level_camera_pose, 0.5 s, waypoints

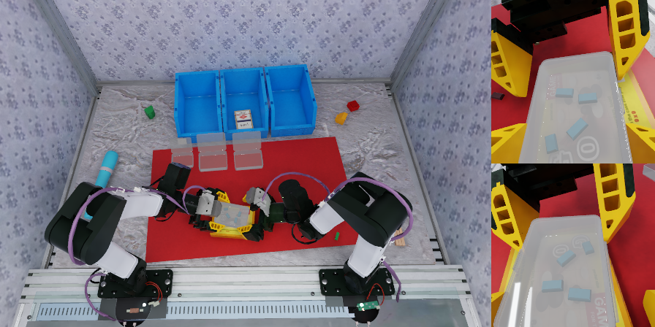R -11 911 357, -91 39 11, 16 10 98, 93. L -72 904 356, 87 49 -7, -18 17 -97, 67. Camera 950, -1 86 50, 100 1 0
R497728339409539511516510598093 L482726339587549493482517403067

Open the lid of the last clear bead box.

R498723342409540512520517597094 L482726338587548490481516403065
